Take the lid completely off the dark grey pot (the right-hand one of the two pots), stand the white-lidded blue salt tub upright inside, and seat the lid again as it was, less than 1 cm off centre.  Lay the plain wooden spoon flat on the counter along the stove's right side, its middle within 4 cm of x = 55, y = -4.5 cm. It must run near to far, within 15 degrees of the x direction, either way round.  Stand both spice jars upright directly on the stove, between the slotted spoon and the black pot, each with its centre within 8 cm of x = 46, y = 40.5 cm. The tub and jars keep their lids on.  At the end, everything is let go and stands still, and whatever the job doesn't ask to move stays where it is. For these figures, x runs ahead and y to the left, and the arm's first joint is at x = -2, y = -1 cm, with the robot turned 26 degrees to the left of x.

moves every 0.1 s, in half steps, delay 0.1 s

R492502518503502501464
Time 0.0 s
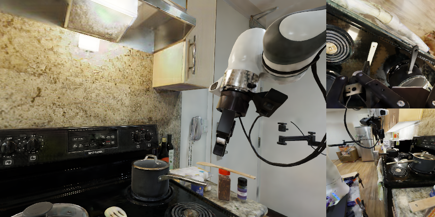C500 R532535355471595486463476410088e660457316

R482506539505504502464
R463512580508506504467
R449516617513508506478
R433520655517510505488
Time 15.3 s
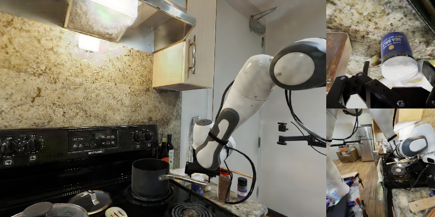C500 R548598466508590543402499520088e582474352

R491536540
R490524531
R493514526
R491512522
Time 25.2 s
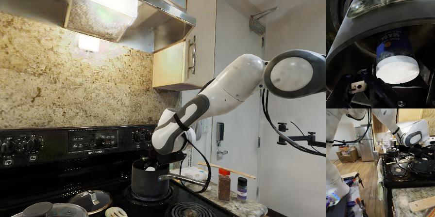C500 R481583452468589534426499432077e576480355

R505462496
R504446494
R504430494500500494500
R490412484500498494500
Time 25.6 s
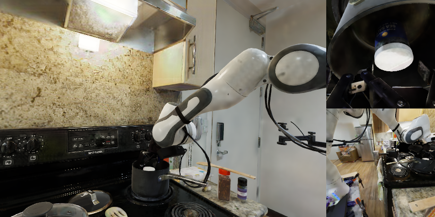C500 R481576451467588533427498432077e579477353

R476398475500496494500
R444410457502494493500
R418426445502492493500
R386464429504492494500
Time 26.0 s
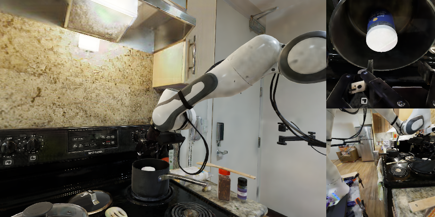C500 R477562446466589531430498428077e582473350

R363496418506492493500
R352534416506492493500
R344564417507492495500
R350590429505492496500
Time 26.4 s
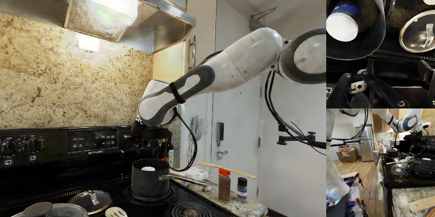C500 R460558430464589528436498423077e577475346

R360602438506494498500
R379598455506496498500
R391590465504498500500
R409570478505498502500
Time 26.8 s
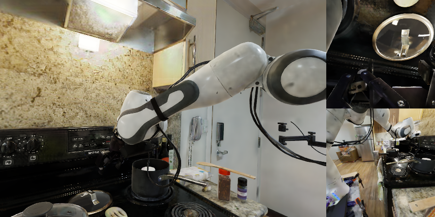C500 R443571417463590525442499419077e568485345

R422554486505500502500
R443534495505502502500
R456520503505504502500
R469512507505506502500
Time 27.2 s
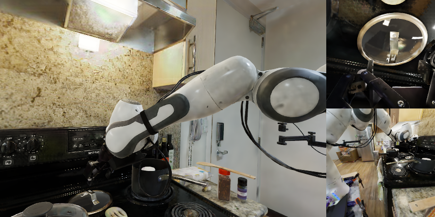C500 R436578414462589524444499417077e563493345

R475510507505506502500
R477510506504506500500
R479512506504506500500
R479510508504504500500
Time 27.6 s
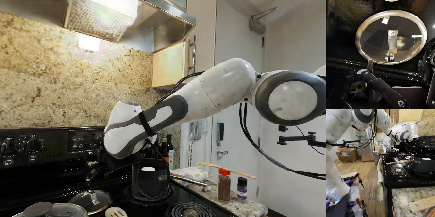C500 R435579414462589525443499418077e562495346

R483506506
R489498506
R495492504
R501490502
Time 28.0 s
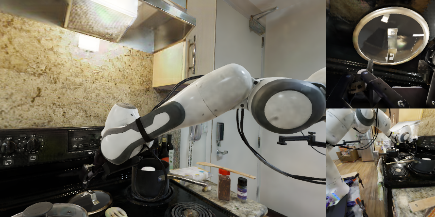C500 R432581415462588527442500418077e560498346

R504494499
R506498498
R508502497
R508500497
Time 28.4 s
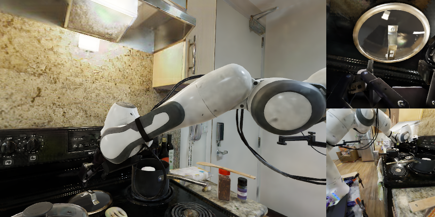C500 R432580415461588527442500418077e560498346

R506500498
R505500496
R503498497
R503498497
R503498497
R503498497
R504498499
R504498499
R504498499
R504498499
R504500499
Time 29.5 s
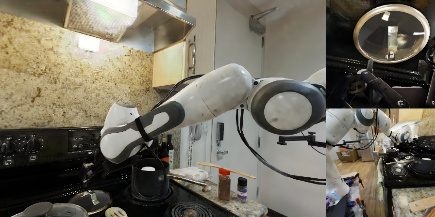C500 R432580415462588527442500418077e560498346

R504500499
R504502499
hold
hold
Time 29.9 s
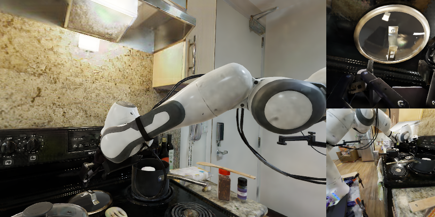C500 R432580415462589527442500419077e560498346

R491520503500500500474
R483540511500500500474
R472560517501500502478
R461578523501500502488
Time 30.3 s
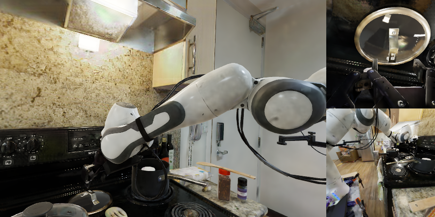C500 R433582415463589527442501419058e560499346

R457572527
R453560528
R457538522500502506500
R461520516498502507500
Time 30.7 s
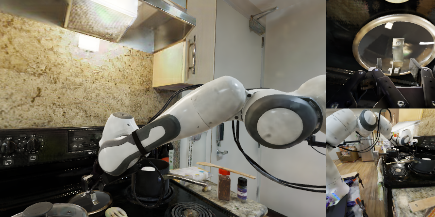C500 R432591417465589527442502418051e558505347

R468510512498502507500
R471506508498500507500
R475506507498500505500
R477508506
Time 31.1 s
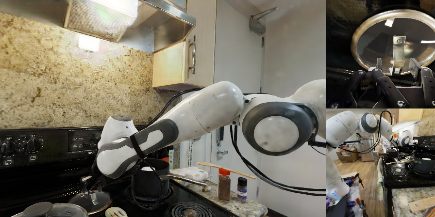C500 R430592417464589528442502419051e557509348

R477506508
R477494506500500506500
R475482503500500506500
R480476499
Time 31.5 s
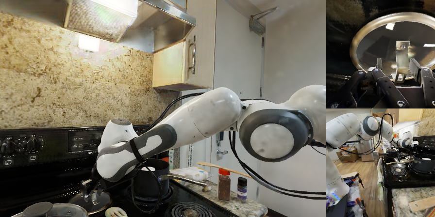C500 R429596419464589527442501419051e556512350

R486478497
R495488498
hold
R504502500
